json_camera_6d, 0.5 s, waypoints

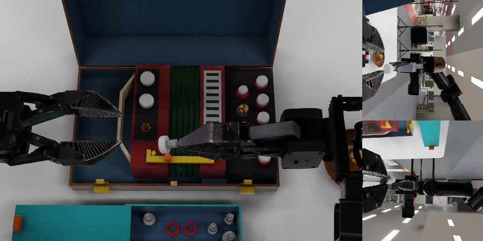R 9 28 683, -99 3 10, -11 -35 -93, 12. L -84 11 690, 100 1 -1, -1 93 -37, 33. Camera 861, -1 -36 -93
{"right": {"position": [0.009, 0.028, 0.683], "rotation": [-0.010, 0.938, -0.346, -0.105, -0.345, -0.933], "gripper": 0.012}, "left": {"position": [-0.084, 0.011, 0.690], "rotation": [-0.011, -0.366, -0.931, -0.014, 0.931, -0.366], "gripper": 0.033}}

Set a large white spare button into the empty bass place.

{"right": {"position": [0.018, 0.014, 0.687], "rotation": [-0.019, 0.933, -0.359, -0.015, -0.359, -0.933], "gripper": 0.000}, "left": {"position": [-0.071, 0.011, 0.690], "rotation": [-0.012, -0.366, -0.931, -0.015, 0.931, -0.365], "gripper": 0.033}}
